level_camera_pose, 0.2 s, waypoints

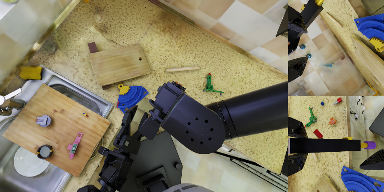R 194 551 127, 35 89 29, -82 14 56, 32. L 72 583 57, 39 21 90, -71 -56 43, 55. Camera 799, 14 97 19, 99 -14 0
R549638282535589529418514556032 L518646264539521590429444543055

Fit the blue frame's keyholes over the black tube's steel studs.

R546637284529589535415506553000 L518647264537519591428444541056
